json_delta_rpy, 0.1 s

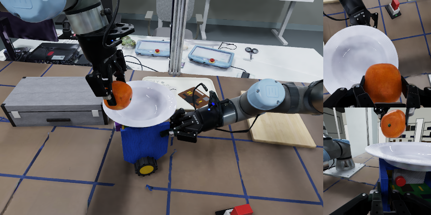R 407 30 170, -32 93 -19, 95 32 -1, 13. L 405 157 300, -4 -24 -97, -98 19 0, 66. Camera -30 24 642, 76 3 -65, 7 -100 4

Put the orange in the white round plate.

{"right": {"grip": 0.00}, "left": {"position": {"x": 1.2, "y": -1.5, "z": -0.6}, "grip": 0.30}}
